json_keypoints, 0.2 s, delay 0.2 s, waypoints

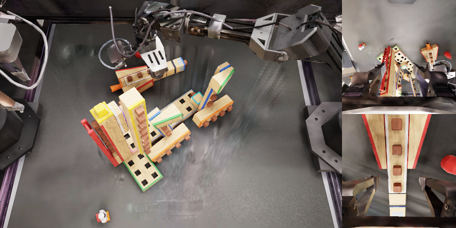R 208 58 43, 1 2 -100, 91 40 2, 64. L -12 284 286, 1 -31 -95, 100 2 1, 53. Camera -254 2 729, 41 0 -91, 1 -100 0
{"right": {"points": [206.1, 55.6, 162.8, 169.2, 40.7, 42.0, 246.0, 74.7, 43.6]}, "left": {"points": [-13.1, 321.4, 399.9, 24.8, 284.2, 286.3, -48.4, 282.9, 285.8]}}

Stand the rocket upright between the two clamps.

{"right": {"points": [206.9, 53.4, 141.7, 169.4, 37.3, 21.4, 246.0, 70.8, 22.1]}, "left": {"points": [-12.8, 320.6, 400.3, 24.6, 283.5, 286.3, -49.2, 282.6, 286.3]}}
